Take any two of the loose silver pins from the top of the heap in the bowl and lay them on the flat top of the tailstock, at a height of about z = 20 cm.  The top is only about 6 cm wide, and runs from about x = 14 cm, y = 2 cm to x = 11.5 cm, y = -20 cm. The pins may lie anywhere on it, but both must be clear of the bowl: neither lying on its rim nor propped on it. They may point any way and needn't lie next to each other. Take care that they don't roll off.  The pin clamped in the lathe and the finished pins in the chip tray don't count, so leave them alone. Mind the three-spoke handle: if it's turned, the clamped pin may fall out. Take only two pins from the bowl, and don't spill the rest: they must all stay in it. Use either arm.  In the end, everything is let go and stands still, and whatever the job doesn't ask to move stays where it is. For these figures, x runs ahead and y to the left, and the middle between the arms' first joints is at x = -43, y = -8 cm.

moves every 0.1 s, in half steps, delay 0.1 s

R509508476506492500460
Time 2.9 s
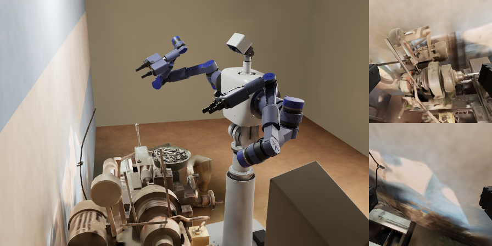C521 R436619781414541469456475586082e459650852 L523617600413538468478528593082e571634550

R518514451511484500460
R527524418520470499460e494480487
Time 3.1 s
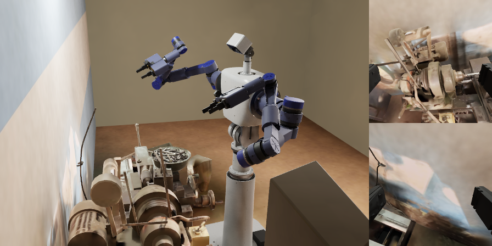C521 R438622777416543466452472583052e458649850 L523617600413538468478528593082e571634550

R536534394526458499468e492476480
R539540386532452499485
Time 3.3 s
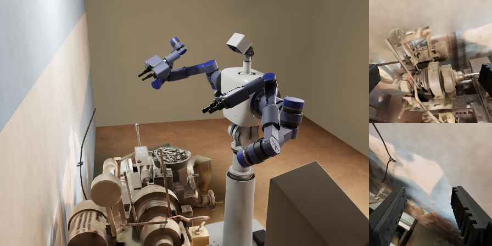C521 R441625766422547458440464571023e458648847 L523617600413538468478528593082e571634550

R540538385537448498500
R541538387539442497500e487488442
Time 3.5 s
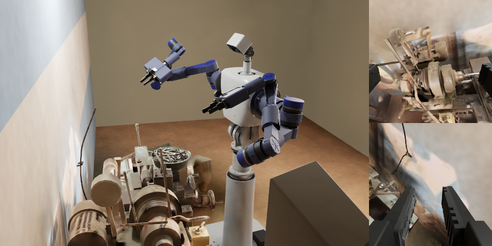C521 R445630754432555451427455551020e456647842 L523617600413538468478528593082e571634550

R541538387539440497500e490486439
R543540388541438498500
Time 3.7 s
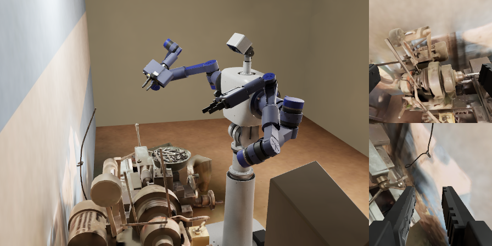C521 R449635741445563446417450525020e455647835 L523617600413538468478528593082e571634550

R543542388544436497500
R542544390544436497500
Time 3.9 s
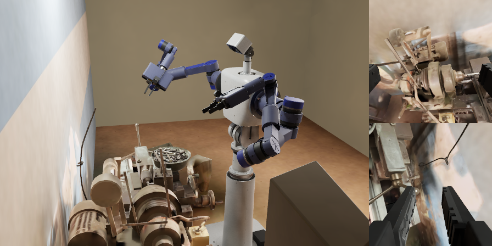C521 R453640729459574446414449495020e454645825 L523617600413538468478528593082e571634550

R543546388544436497500
R541546392544436497500
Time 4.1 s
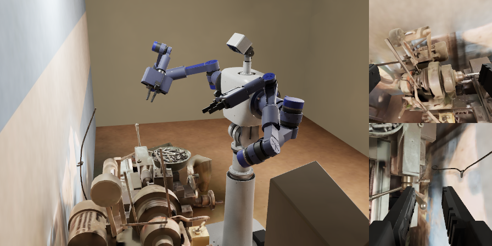C521 R457645718473583451419453465020e454643814 L523617600413538468478528593082e571634550

R544548390544436497500
R541552393543440499500
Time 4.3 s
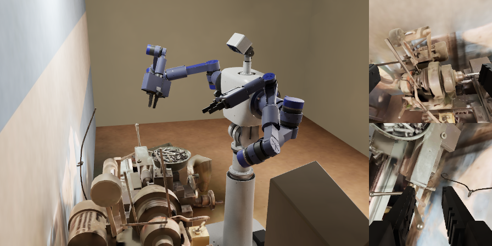C521 R461651706485591460431462439020e456639801 L523617600413538468478528593082e571634550

R540554395541442498500
R539558399539446497500
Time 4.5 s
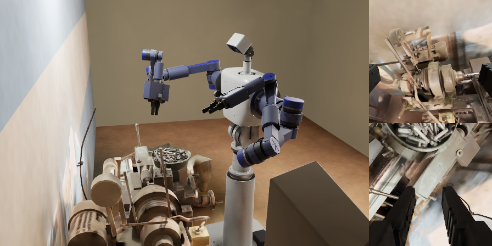C521 R465657695494596473448474419020e460635787 L523617600413538468478528593082e571634550

R541560398537450498500
R541566404532456499500
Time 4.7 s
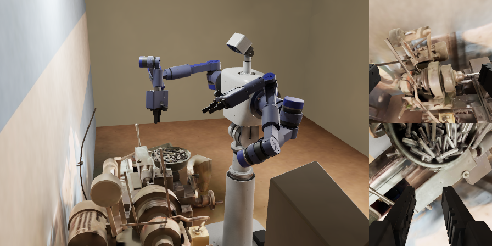C521 R469664684499599486465487407020e467631773 L523617600413538468478528593082e571634550

R535572415530462500500
R528568434517478500500
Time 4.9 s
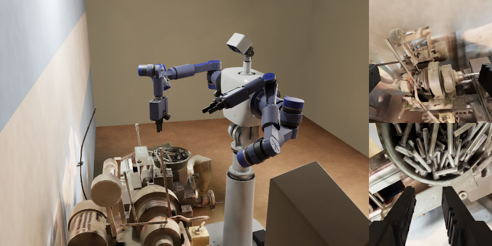C521 R472673675501600497480498402020e476628761 L523617600413538468478528593082e571634550

R527562448506492500500
R515544469
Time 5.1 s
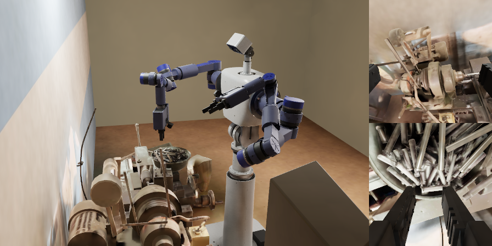C521 R474679670501600500483500401020e481628754 L523617600413538468478528593082e571634550

R508530484
R505514491
